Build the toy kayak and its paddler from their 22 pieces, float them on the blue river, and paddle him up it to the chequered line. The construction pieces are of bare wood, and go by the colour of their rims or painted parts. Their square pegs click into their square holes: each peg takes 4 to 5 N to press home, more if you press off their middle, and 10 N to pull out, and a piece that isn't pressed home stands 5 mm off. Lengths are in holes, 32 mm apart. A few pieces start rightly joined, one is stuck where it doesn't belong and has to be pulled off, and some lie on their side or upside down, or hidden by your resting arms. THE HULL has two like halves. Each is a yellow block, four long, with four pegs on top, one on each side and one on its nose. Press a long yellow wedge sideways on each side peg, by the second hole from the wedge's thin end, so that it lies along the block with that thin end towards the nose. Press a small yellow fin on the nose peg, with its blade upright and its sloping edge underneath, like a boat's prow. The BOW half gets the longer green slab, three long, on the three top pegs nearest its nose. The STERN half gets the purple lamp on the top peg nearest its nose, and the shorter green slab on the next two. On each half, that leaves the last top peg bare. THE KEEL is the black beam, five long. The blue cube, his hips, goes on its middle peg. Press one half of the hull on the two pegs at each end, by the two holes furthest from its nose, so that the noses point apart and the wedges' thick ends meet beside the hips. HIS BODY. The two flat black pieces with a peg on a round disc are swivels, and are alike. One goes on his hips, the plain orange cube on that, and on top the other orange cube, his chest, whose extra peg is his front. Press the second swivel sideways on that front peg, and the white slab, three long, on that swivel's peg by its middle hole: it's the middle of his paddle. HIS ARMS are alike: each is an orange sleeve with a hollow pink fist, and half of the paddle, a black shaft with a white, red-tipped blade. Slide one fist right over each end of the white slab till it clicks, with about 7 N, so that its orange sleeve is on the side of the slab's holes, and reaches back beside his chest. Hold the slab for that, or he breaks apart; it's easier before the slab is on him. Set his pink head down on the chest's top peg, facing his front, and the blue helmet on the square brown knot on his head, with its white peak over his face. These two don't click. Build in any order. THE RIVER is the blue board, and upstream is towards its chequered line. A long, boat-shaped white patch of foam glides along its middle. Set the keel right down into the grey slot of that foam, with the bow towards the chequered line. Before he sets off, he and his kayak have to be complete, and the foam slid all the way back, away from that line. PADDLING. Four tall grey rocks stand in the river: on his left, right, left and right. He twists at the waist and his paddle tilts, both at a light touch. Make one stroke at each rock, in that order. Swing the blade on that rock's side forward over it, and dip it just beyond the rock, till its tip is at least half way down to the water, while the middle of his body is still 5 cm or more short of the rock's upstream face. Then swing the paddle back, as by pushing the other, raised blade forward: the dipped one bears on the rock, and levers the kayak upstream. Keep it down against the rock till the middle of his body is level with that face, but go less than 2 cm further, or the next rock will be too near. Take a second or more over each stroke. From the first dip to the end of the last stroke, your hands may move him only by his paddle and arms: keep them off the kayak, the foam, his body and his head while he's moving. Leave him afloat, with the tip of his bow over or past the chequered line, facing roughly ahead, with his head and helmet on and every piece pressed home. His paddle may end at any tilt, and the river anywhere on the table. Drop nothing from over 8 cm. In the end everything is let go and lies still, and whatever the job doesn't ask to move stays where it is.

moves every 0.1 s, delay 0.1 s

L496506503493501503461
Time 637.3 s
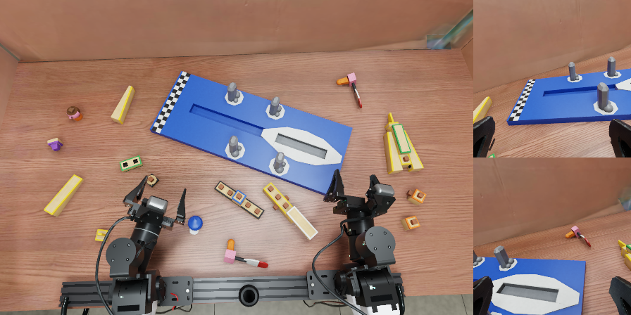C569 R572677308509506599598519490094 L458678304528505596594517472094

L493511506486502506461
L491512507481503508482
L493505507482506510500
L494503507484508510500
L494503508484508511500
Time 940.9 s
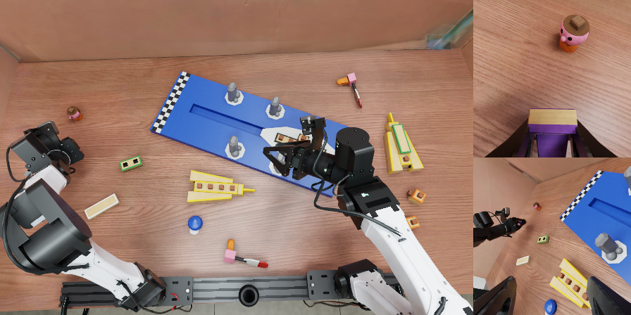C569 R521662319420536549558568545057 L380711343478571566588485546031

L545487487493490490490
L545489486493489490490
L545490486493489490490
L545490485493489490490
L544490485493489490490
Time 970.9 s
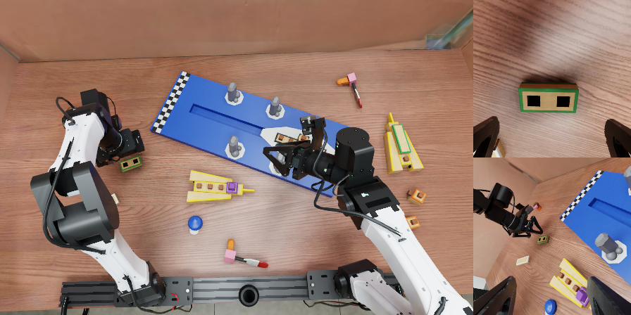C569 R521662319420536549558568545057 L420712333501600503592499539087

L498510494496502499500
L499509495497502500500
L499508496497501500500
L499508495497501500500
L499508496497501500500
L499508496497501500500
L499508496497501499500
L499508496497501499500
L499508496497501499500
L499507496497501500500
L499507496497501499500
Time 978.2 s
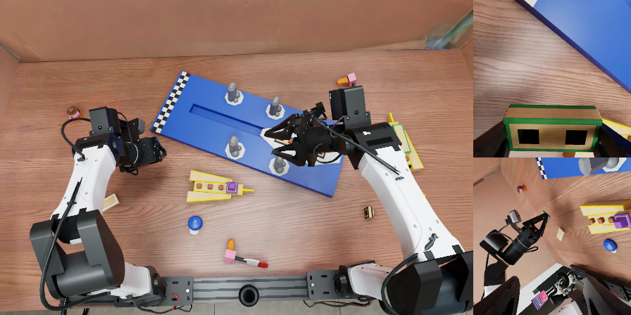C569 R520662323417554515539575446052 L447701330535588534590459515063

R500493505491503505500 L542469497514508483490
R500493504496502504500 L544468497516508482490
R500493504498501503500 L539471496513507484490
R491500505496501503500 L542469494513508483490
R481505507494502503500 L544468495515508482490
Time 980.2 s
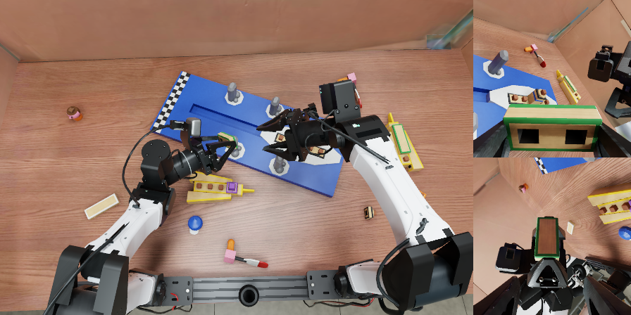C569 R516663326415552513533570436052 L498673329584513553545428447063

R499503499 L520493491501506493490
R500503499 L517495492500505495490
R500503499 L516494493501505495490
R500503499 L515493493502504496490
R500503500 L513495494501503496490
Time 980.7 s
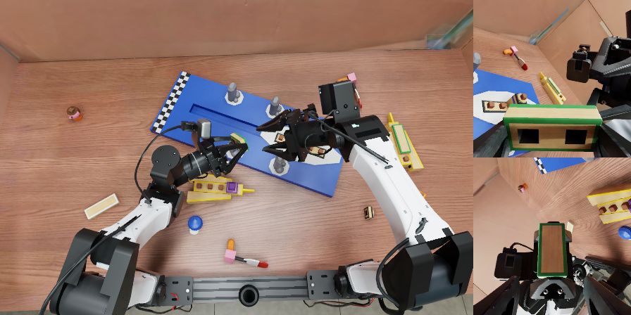C569 R516663326415552513533570436052 L505671327588504547535427441063

R500502500 L511495495501503497490
R500502499 L508496496500502498490
R500502499 L505496497
R500502499 L504495497
R500502499 L501495499
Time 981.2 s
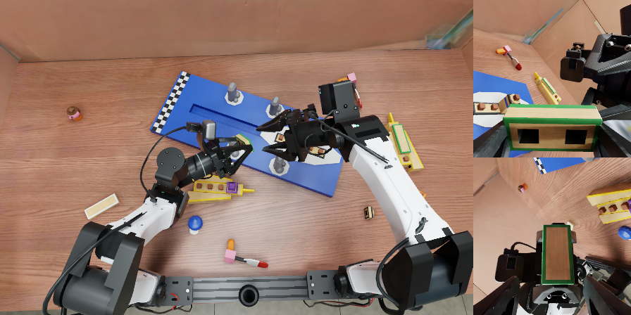C569 R516663326415552513533570436052 L507671326588503547533427441063

R500502499 L499495501501500499490
R500502500 L497495502
L499495501
L499494500
L499494500
L499493500
L499493500
L499493500
L499493500
L499493500
L499494500
L499494500
L500494500
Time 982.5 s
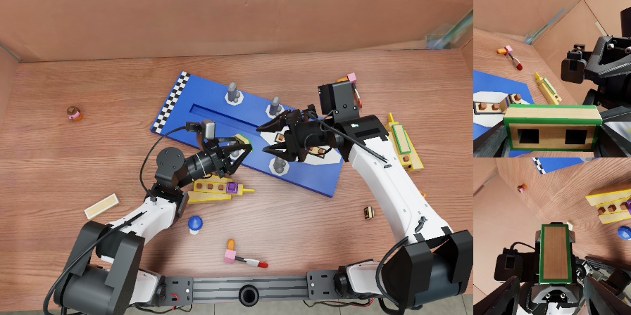C569 R516664326415552512533569436052 L507671326588503547534426441063

L500494500
L500494499
L501494499
L501494499
L501494499
L501494499
L501494499
L501494499
L501494499
L500494499
L500494499
L501496500
L501497500
L501497500
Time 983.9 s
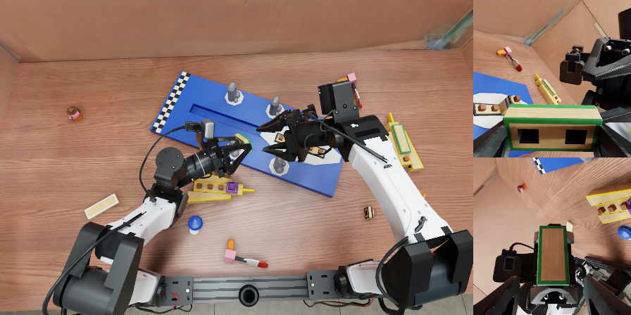C569 R515663326415552512533569436052 L507670326588502547533427441063

R495503500 L501497500
R490505501 L501497500
R486508500499499501500 L501497500
R486510501 L501497500
R488511501497501500500 L500498500
R489509501497501500500
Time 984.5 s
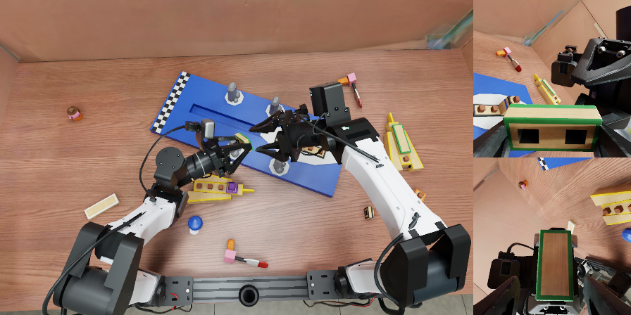C569 R510666327414549511533571438052 L507670326588502547533427441063

R491508501
R495506501
R498505501
R500503501
R498504502
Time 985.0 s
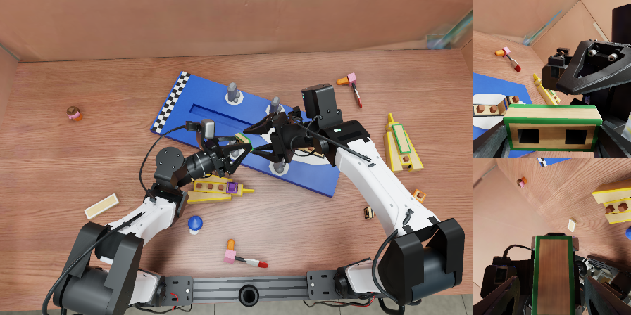C569 R508667326413549510532570437052 L507670326589502546533427440063

R495506502
R494507502
R494508502499501499500
R497507502
R499505502
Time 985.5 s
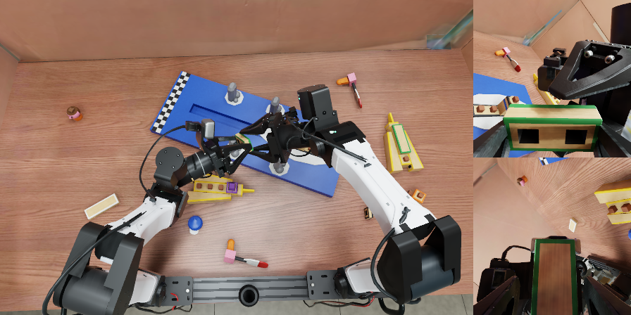C569 R506668327413548510532571437052 L507670326589502546533427440063

R500503501
R500502501
R500502502
R500502502
R500502502
R500502501
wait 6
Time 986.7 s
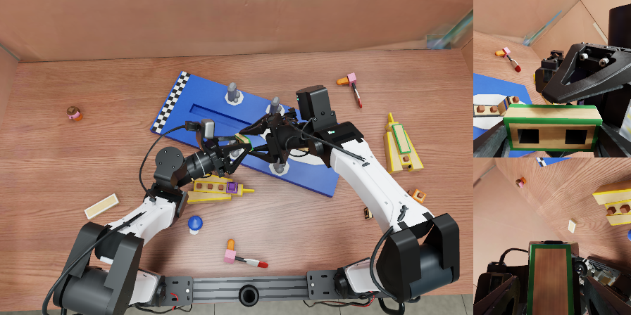C569 R506669327413549510532570436052 L507670326588502547533427440063

hold
hold
hold
R500488497503500501500
R501477495506500502500
R501482496505500501500
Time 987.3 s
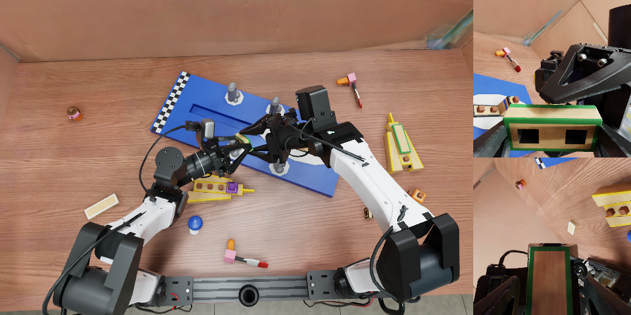C569 R506668327413549511532571437052 L507670326588502547533427440063

R501487498504501501500
R500497500501501500500
R500501500500501499500
R500503501
R499505501499501498500
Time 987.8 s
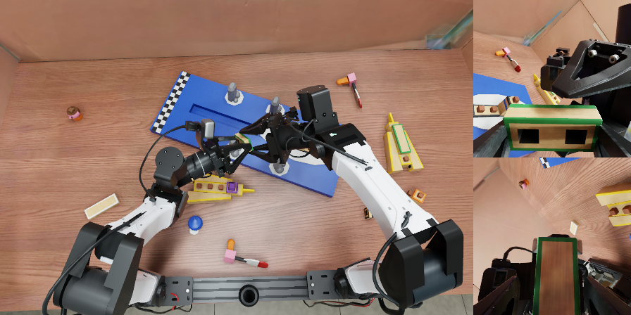C569 R506667327414549513532572438052 L507670326588502547533427440063

R500505501
R500504501
R500503501
R500503501
R500502500
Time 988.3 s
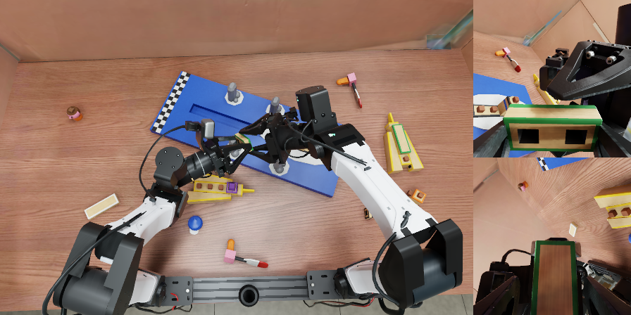C569 R506668327414550513532571437052 L507670326588502547533427440063

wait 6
R500501500499500500465
R500501500499500500465
R500500500499500500484
R500500500500499500487
R500500500500499500487
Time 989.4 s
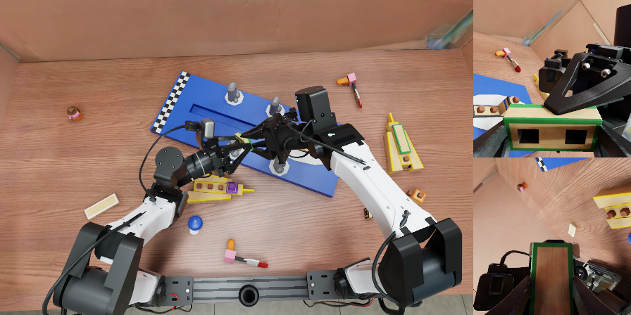C569 R506668327415550513532571437031 L507670326588502547533427440063

R500500501500500500487
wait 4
L501500500500499500527
L501500500500500500527
L500500500500499500517
R500497500
R500496500
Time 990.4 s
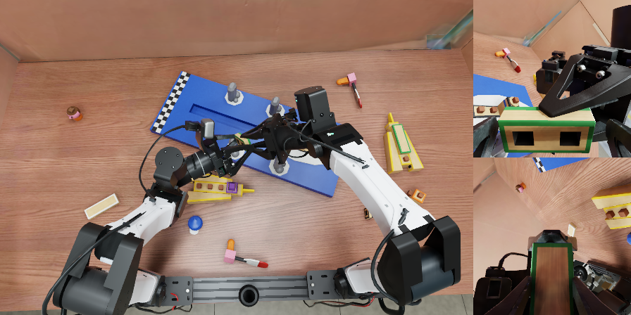C569 R506669327415551512532570436031 L507669326588501547533427440089

R500496500
R500496500 L501502500
R500496500 L501502500
R500496500 L501502500
R500496500 L501502500
R500496500 L488503491
R500496500 L475504483
R500496500 L474505482
R500496500 L472506481497502501500
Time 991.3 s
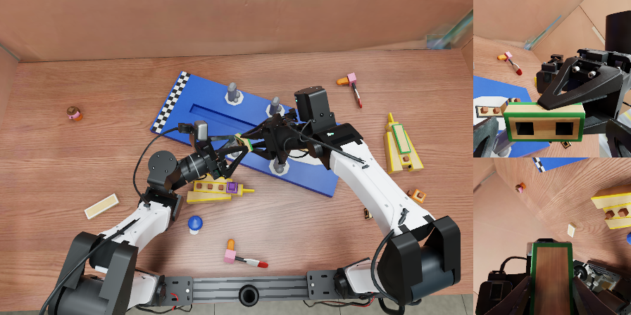C569 R506669327415551512532570436031 L500667324587500550534428439089

R500496500 L468507480496503501500
R500496500 L471508480497503501500
R500499495507495499490 L476498483499505501500
R501501490513490497490 L477491486500506501500
R501504486519486496490 L474482488503506501500
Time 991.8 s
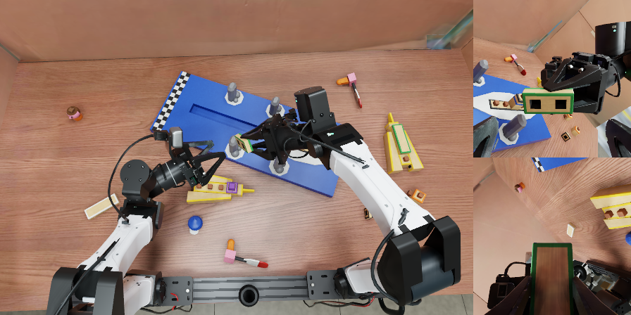C569 R506670326415552511535571438031 L488665320586500550535428440089

R500505484523483495490 L474475490505506501500
R500510482524483495490 L485482492504506501500
R502516481524483494490 L495492493501506501500
R502519481523483493490 L500514496495504500500
R502519482524482493490 L499527499491501499500
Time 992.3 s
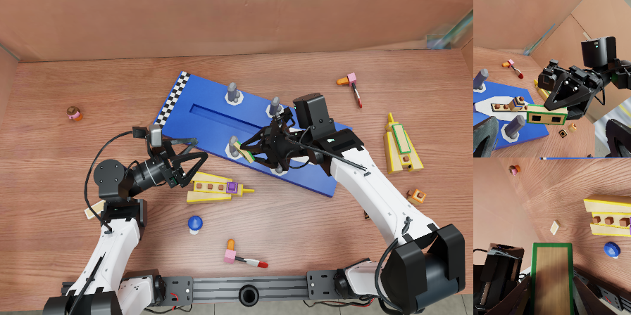C569 R506671320416554509549581468031 L482658318588498547533431435089

R502520481524482493490 L498526500492500499500
R503522481523482493490 L498525500491500499500
R503522481523483493490 L498516500493500500500
R503522482523483493490 L498514500494500500500
R503522482524483493490 L498513499495500500500
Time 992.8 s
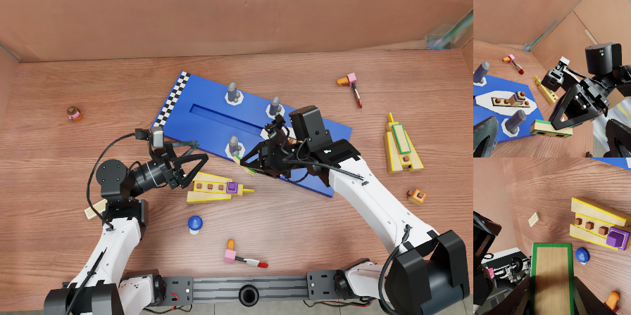C569 R506678312419559506559581505031 L482662318588500547533428439089

R503522484524483494490 L498511499497500500500
R503523483524482493490 L498511499497500500500
R503524483524482493490 L498511499497500500500
R503524483524483493490 L499512499496500500500
R503525484523483493490 L498512499496500500500
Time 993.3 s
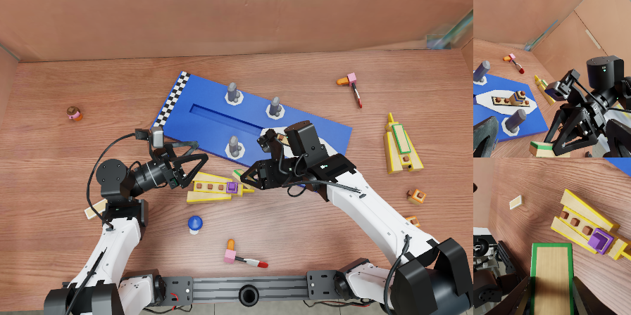C569 R506684307422562506560571536031 L482661318588500547533429438089

R504526483523483493490 L499512499496500500500
R504527484523483493490 L499512499496500500500
R504527483522483493490 L499512499496500500500
R504527483522483493490 L498512499496500500500
R504528483522483492490 L498512499496500500500
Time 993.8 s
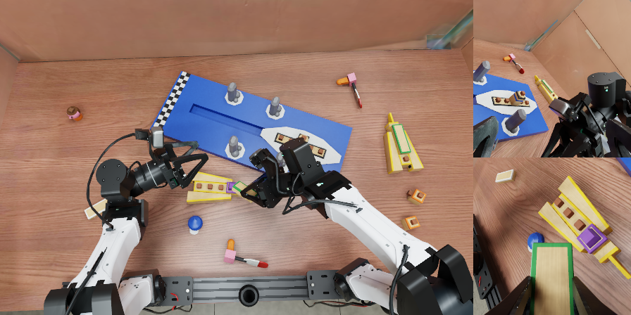C569 R506693300425566508552551569031 L482662318588500547533428438089

R505529483522484492490 L499511499496500500500
R505530483522484492490 L499511499496501500500
R506531483522484492490 L499511499496501500500
R506532483522484492490 L499511499497501500500
R507533484521484492490 L499511499497500500500
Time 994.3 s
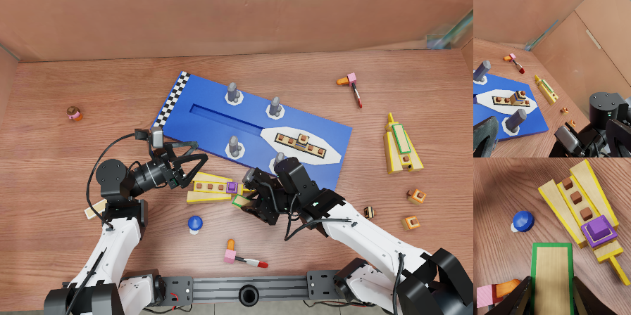C569 R506702293428568512538525589031 L481662318588500547533428439089

R507537483521484491490 L499510499497500500500
R507538484520486492490 L499510499497500500500
R508533487514490492490 L499509499497500500500
R509533490506494492490 L499510499497500500500
R508530494503497494490 L499509499497500500500
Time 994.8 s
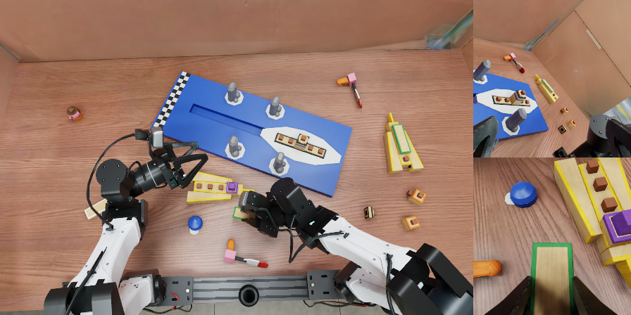C569 R506711290429568517525503597031 L481662318588500547533428439089

R507529494501498496490 L499509499497500500500
R508528493499499496490 L499509499497500500500
R507524493499499496490 L499509499497500500500
R507521493499499496490 L499509499497500500500
R507517493499499497490 L499509499
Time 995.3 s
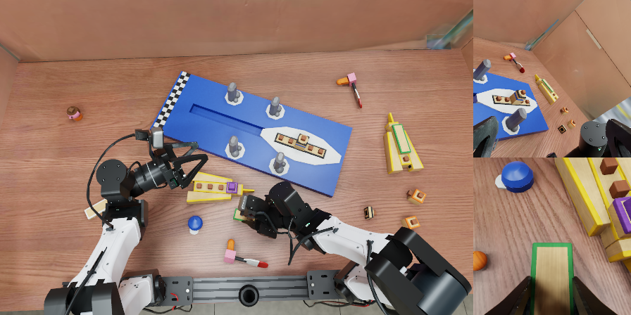C569 R506717290430569517524500597031 L481663318588500548533428439089

R507514493498499497490 L500507500
R507515493498499497490 L500504500
R506516493498499498490 L500503500
R506519493498500498490 L500503500
R507518492498500497490 L500502500
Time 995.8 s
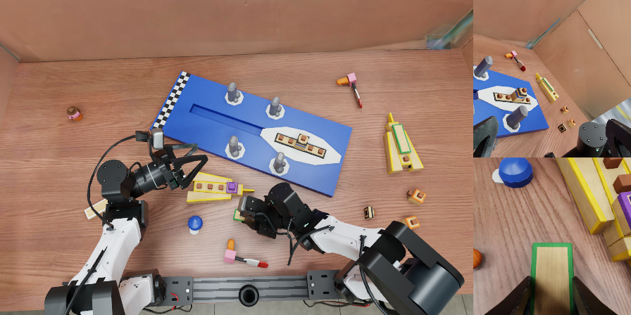C569 R506719290429568518524499597031 L481664318588501548533427441089

R508515492497500497490 L500502500
R507512493498499497490 L500502500
R506510493498499498490 L500502500
R506510493498500498490 L500502500
R506510493 L500502500
R506510493498500498490
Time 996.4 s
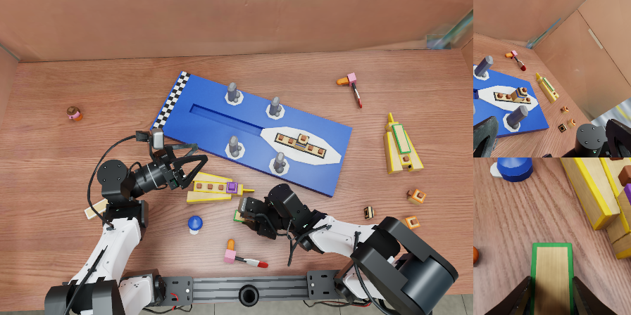C569 R506720290430569517524500597031 L481664318588501548533426441089

R506510493498500498490
R506510493498500498490
R507510493498500497490
R507511493497500497490
R506510493497500497490
R506510493497499497490
R506510493498499498490
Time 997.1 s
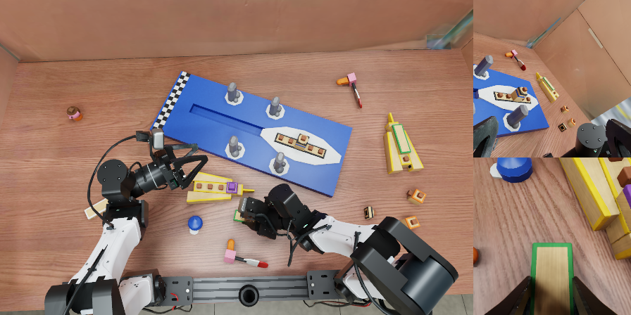C569 R506720289430569517524500597031 L481664318588501547533427441089

R505509494
R505509494
R506509493498500498490
R506509493498500498490
R506509493498500498490
R506509493498499498490
R506509494498499498490
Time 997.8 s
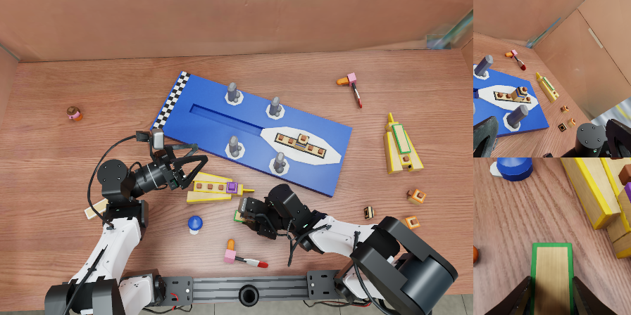C569 R507721289430569517524500597031 L481664318588501547533426441089

R505508495
R504507495
R504507495
R504506496
R504506495
R504506495
R504506496
R504506495
R504506495
R504506496
R504506495
R504506496
R504506495
R504506495
R504506496
R504506496
R504506495
R504506495
R504506496
R504506496
R504506496
R504506495
R504506495
R503506496
R503505497
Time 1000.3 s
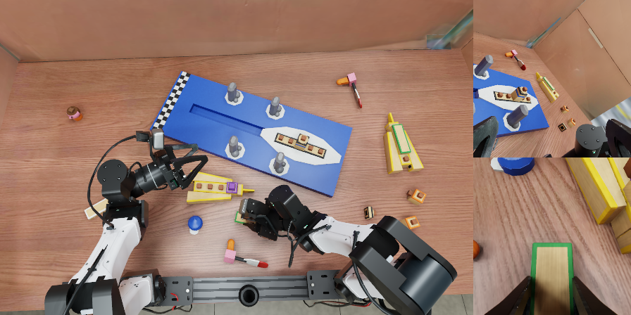C569 R507722289431570516523500597031 L481664318588501547533426441089

R503505497
R502503497
R502504497
R502503497
R502503497
R502503497
R502503497
R502503497
R502503497
R502502498
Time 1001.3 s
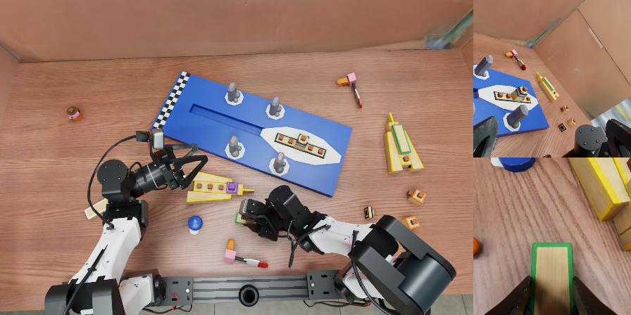C569 R507722288431571516523501597031 L481664318588501547533426441089

R501502499
R501502499
R501502499499500500527
R501502499499500500527
R501501499499500500518
hold
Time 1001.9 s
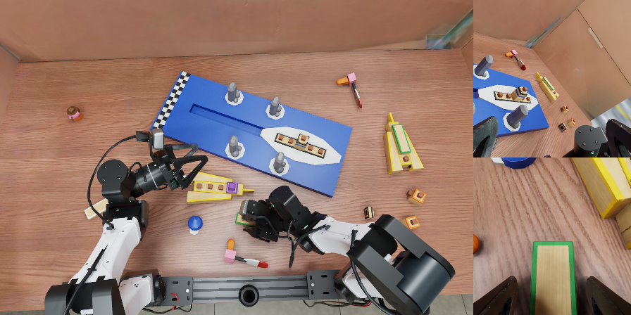C569 R508723288431571516523501597057 L481664318588501547533426441089

hold
hold
R496482504501500502500
R492464508503500504500
R490452510504500500500
R487446514504500498500
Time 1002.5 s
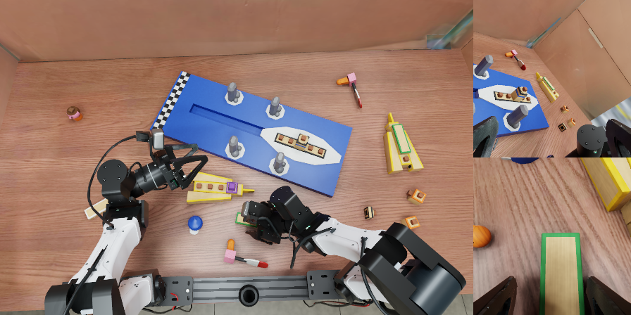C569 R509716286434574512523504597057 L481664318588501547533426441089

R490459513503500491500
R492471512502500485500
R494481511502500480500
R495484512502501479500
R496487512502501478500
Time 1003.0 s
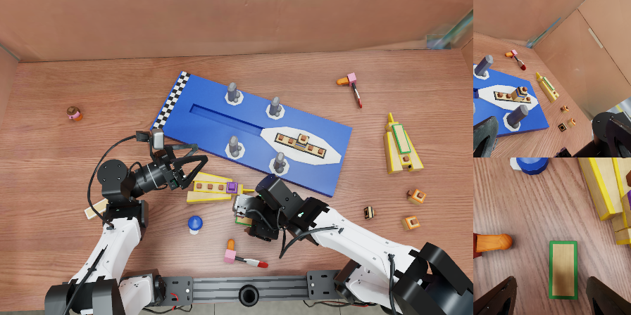C569 R508709285456590504522506597057 L481664318588501547533426441089

R497487512502501478500
R495488513504502486500
R494490514505502494500
R496497511504503497500
R497503509503502497500
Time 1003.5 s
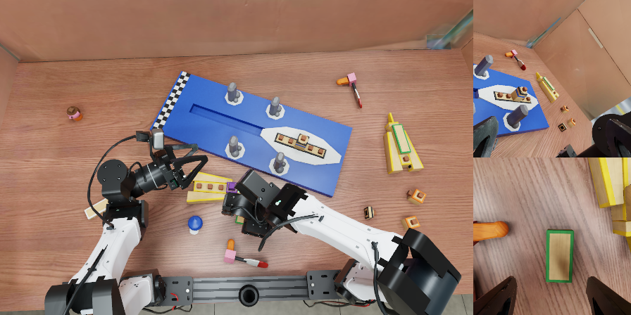C569 R508708287470595503521503598057 L481664318588501547533426441089

R496505508503502497500
R495504507503502498500
R495504506503502499500
R496505505502502499500
R498506504502502498500
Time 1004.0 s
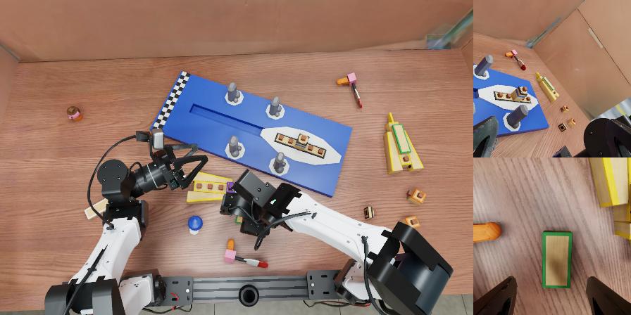C569 R507711288472596503521503598057 L481664318588501547533426441089

R500507503501502497500
R500505502501502498500
R500503502501502498500
R500501502
R500501502
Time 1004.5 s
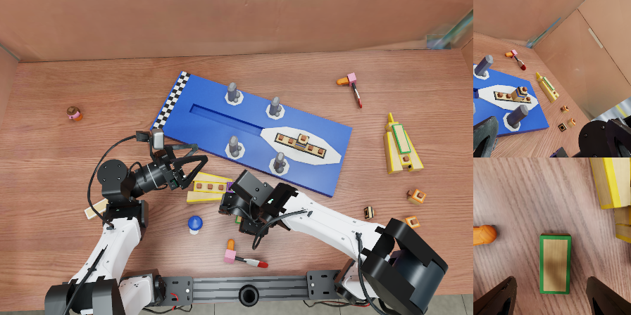C569 R507713288473596503522503598057 L481664318588501547533426441089

R500501502
R500501502
hold
hold
R500500502
hold
R500499502
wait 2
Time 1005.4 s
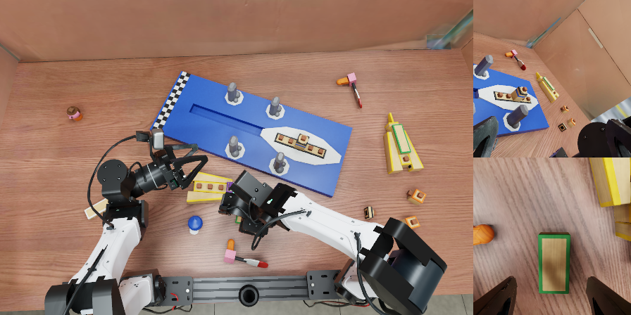C569 R508713288474597504523502597057 L481664318588501547533426441089

hold
hold
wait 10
R498507501
R498513501
R499517500501500501500
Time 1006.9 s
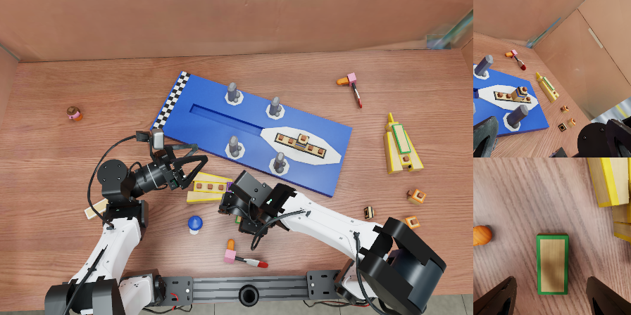C569 R506714289474596505523501597057 L481664318588501547533426441089

R504517497
R507518494
R508517495498500498500
R507517495498500498500
R507516495
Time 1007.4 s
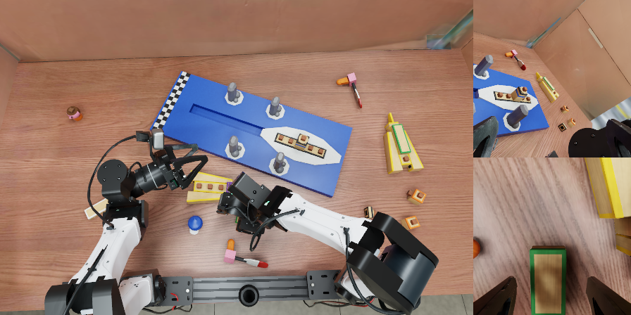C569 R505718290472596507523500597057 L481664318588501547533426441089

R507516495
R508515495
R508512495
R508509495
R507507495
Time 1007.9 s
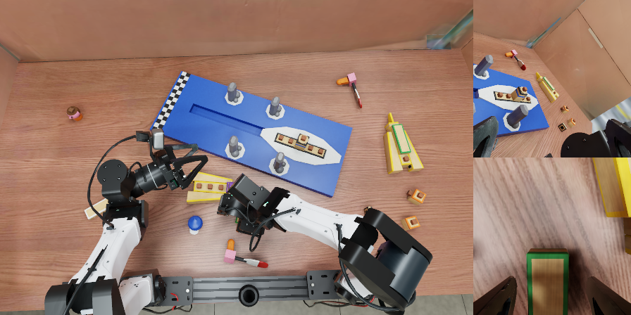C569 R506721289473596506523500597057 L481664318588501547533426441089

R507507495
R507507495
R507507496
R506507496
R506507496
R506507496
R506507496
R506507496
R506506496
R504503498
R502501499
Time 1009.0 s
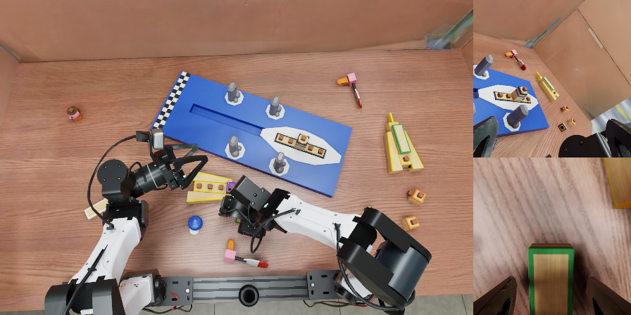C569 R507723288474596505523501597057 L481664318588501547533426441089

hold
hold
R501500500500500500460 L489505496497496507500
R501500500500500500460 L478511493495493514500
R501500500500500500481 L470500492504491521500
R501500500500500500488 L468488496515492527500
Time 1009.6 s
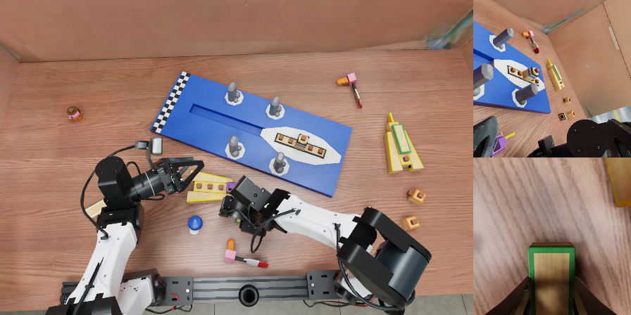C569 R507723288474596505523501597031 L476673314584519550541416464089

R501500500500500500488 L467492498516493530500
R501500500500500500488 L465497500513493531500
R501485500 L465499501511493531500
R501470500 L465500501509493530500
R498466502 L473498502509495525500
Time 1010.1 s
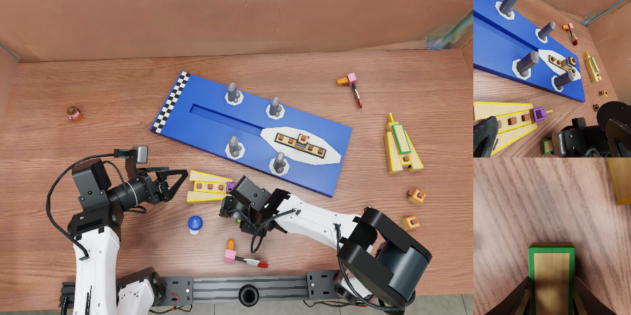C569 R510722286478598502523503597031 L463676310569544557567432471089

R485456514504500505490 L473499501506494524500
R481450519505499505490 L471501499503493523500
R482454518505499505490 L473499500502494520500
R476457524505497506490 L473499500502494520500
R474461529504495505490 L472500499501493520500
